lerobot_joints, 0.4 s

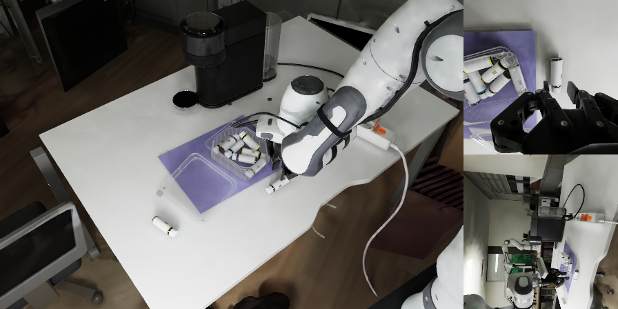R joints -5 19 9 -141 -10 168 -80, 505 55 75, 12 1 -99, -99 -5 -13, 37. Camera -30 518 959, 56 -32 -76, -50 -87 0
{"j1.pos": -4.6, "j2.pos": 18.9, "j3.pos": 9.2, "j4.pos": -141.1, "j5.pos": -10.0, "j6.pos": 167.6, "j7.pos": -80.2, "grip.pos": 41}

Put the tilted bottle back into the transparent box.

{"j1.pos": -6.0, "j2.pos": 19.0, "j3.pos": 9.6, "j4.pos": -142.6, "j5.pos": -10.7, "j6.pos": 169.7, "j7.pos": -82.7, "grip.pos": 42}
